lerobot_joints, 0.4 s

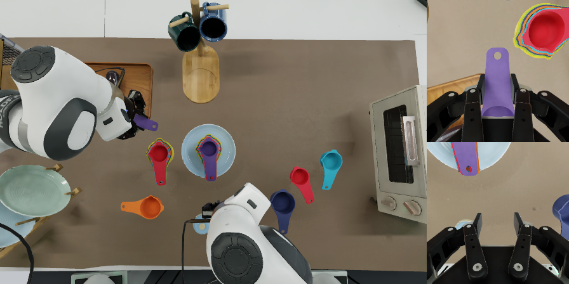R joints 27 -4 19 -131 -4 128 48, 353 -50 111, 5 -3 -100, 3 -100 3, 54. L joints 4 17 -26 -104 -2 121 90, 595 210 110, -5 -14 -99, -96 30 1, 36. Camera 461 -5 753, 11 0 -99, 0 -100 0
{"right_j1.pos": 27.2, "right_j2.pos": -3.6, "right_j3.pos": 18.5, "right_j4.pos": -131.5, "right_j5.pos": -4.0, "right_j6.pos": 128.3, "right_j7.pos": 47.9, "right_grip.pos": 61, "left_j1.pos": 3.5, "left_j2.pos": 17.4, "left_j3.pos": -26.2, "left_j4.pos": -104.1, "left_j5.pos": -2.0, "left_j6.pos": 120.7, "left_j7.pos": 90.4, "left_grip.pos": 41}

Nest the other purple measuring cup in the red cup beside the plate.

{"right_j1.pos": 26.9, "right_j2.pos": -15.6, "right_j3.pos": 14.8, "right_j4.pos": -145.0, "right_j5.pos": 2.0, "right_j6.pos": 131.2, "right_j7.pos": 40.6, "right_grip.pos": 61, "left_j1.pos": 5.9, "left_j2.pos": 11.4, "left_j3.pos": -30.4, "left_j4.pos": -110.4, "left_j5.pos": -6.0, "left_j6.pos": 117.6, "left_j7.pos": 112.2, "left_grip.pos": 0}
